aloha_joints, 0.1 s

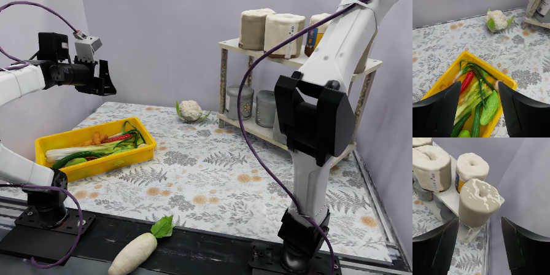R joints -34 77 126 -59 -36 -20, 286 -392 536, 99 4 -15, 8 -97 24, 66. L joints 6 54 50 -17 20 7, 324 288 265, 91 -24 -33, -26 -97 0, 60. Camera -446 -198 597, 84 18 -52, 21 -98 0
[0.108, 0.947, 0.868, -0.289, 0.354, 0.116, 0.65, -0.592, 1.348, 2.197, -1.031, -0.636, -0.351, 0.72]

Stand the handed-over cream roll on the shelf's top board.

[0.108, 0.947, 0.868, -0.289, 0.354, 0.116, 0.66, -0.607, 1.374, 2.196, -1.097, -0.680, -0.359, 0.73]
